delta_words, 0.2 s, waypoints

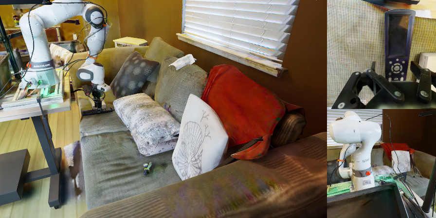R -498 763 1374, -15 99 -6, -47 -1 88, 78. Camera 424, 0 48 87, 100 0 0

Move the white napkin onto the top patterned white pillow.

R right 4 up 77 away 11 tipaway 1 tipright 1 open 1
